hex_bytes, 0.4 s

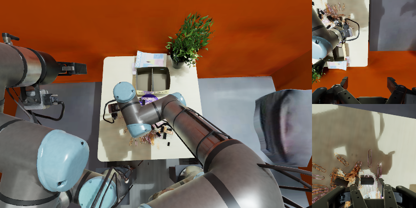R -105 844 222, -1 100 0, -20 0 98, 45. L -256 448 254, -1 88 47, -100 0 -2, 88. Camera 871, 2 95 32, 100 -2 0

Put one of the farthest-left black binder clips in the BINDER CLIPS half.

80580480F80C7EE80FF10800800800800800800000
